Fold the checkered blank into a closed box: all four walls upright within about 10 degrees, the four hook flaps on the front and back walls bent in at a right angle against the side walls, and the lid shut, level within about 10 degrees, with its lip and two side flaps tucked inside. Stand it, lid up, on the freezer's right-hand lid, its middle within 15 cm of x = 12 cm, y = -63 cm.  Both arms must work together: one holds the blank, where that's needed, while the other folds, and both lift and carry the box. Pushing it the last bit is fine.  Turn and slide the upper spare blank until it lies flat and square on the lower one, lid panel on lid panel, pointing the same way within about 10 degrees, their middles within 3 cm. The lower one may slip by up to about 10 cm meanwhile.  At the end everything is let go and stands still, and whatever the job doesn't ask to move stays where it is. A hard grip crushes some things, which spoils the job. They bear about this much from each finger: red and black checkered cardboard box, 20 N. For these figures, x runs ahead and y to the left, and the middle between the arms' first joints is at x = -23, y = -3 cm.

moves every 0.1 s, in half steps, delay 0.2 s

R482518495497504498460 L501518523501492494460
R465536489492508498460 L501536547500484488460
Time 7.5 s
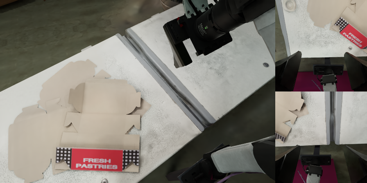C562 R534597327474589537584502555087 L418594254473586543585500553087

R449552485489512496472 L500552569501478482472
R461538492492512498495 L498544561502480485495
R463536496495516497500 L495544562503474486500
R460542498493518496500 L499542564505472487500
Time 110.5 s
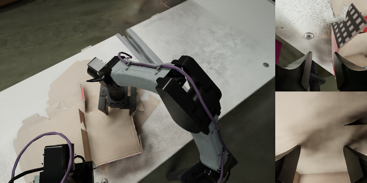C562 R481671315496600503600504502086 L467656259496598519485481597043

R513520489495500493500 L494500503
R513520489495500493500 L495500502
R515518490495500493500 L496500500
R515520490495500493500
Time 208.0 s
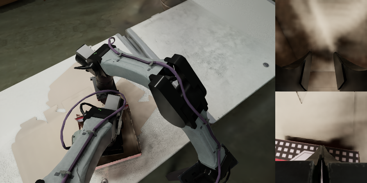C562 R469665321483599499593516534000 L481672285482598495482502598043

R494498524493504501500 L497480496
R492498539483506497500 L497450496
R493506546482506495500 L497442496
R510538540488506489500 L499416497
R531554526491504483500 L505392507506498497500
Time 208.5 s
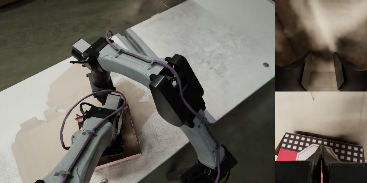C562 R465659322478598495592522534000 L480671284481598492482504598043

R528552525496502486500 L508382511510498494500
R516546532502502492500 L510368508513498493500
R511546538506502494500 L506364501511498492500
R509548542507502495500 L508372498510498494500
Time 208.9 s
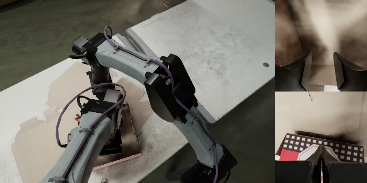C562 R466660321482598488593521531000 L479663283480597489482508598043

R512548541507502495500 L510398483519510495500
R512550541507502495500 L510424466528524495500
R510550540507502495500 L514440455535536494500
R510552540507502495500 L516448468544544495500
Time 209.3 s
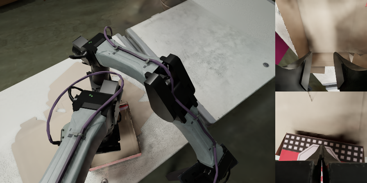C562 R466660321482598488593521531000 L479650281479597491483505598043

R510552540507502495500 L519454486550548493500
R512554541507502495500 L521456496552550493500
R510554540507502495500 L522456501554550494500
R510556540507502495500 L524454502554550494500
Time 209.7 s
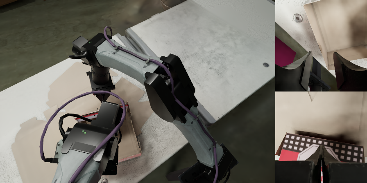C562 R466660321482598488593521531000 L480647269478597505502495600043

R510556540507502495500 L525456505555550496500
R510558540507502495500 L526460510553550500500
R510558540507502495500 L529470518548550508500
R510560540507502495500 L530478528546548516500
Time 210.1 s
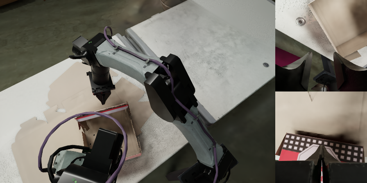C562 R466660321482598488593521531000 L481646262481595524525481595043

R511562538507502495500 L530482533544546520500
R511562538507502495500 L527482533545544523500
R510562540507502495500 L526478535546542521500
R508560543508502498500 L528476536546542521500
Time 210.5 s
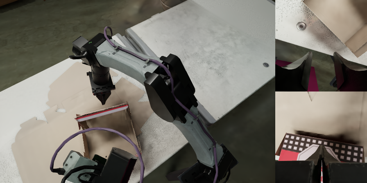C562 R466660321482598487593521531000 L483649258478590538550477583043

R506560542508502498500 L528476536546540521500
R507562541508502498500 L531474535547540519500
R509560542509502496500 L530478537544540520500
R509560542509502496500 L531480538544538520500
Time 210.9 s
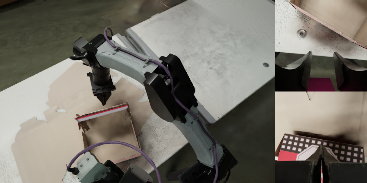C562 R466661321483598487593521530000 L485654256473581552572481567043

R508558543509502496500 L529488546543536522500
R506560542509502496500 L529496551540534522500
R508560543509502496500 L529500555539532524500
R508562543509502496500 L532504557539532524500
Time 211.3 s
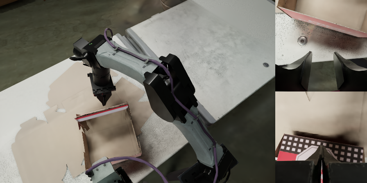C562 R466661321483598487593521530000 L485659255472571565587490549043

R506560542509500496500 L534486554535522511500
R508560543509502496500 L535480556532516500500
R508560543509502496500 L538474560532512492500
R506558542508502498500 L534484554527510492500
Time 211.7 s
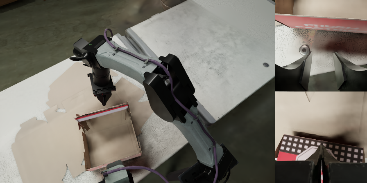C562 R466662321483598487593520530000 L484667257469561573594506535043

R508552539508500498500 L531486547523510492500
R506534531510500499500 L535480547523508488500
R500516521511498501500 L534476546522506485500
R496504511508498502500 L531478543520504484500
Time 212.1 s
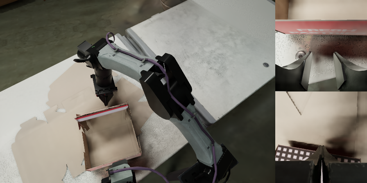C562 R467669324484598486594519529000 L484670260470557577595510530043

R495500504 L528482541520502484500
R496496503 L525486537519502483500
R498496499 L524486532514502483500
R498496499 L521486523511502485500
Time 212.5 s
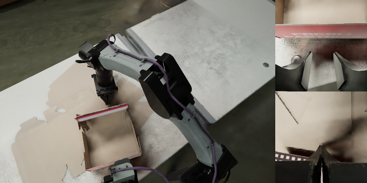C562 R467671326484598490594519530000 L485670262471553580595508529043

R499496497 L522484519508504486500
R499496497 L522484517507504488500
R499496497 L522486517505504487500
R499496497 L522484517505504487500
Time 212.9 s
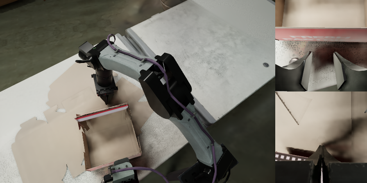C562 R467671326484598490594519530000 L485671264471551581595507530043

R501496498 L522486517505504487500
R501496498 L521486516507504488500
R501496498 L520486513507504488500
R500496500 L514484512508502490500
R499494502 L509486509506500494500
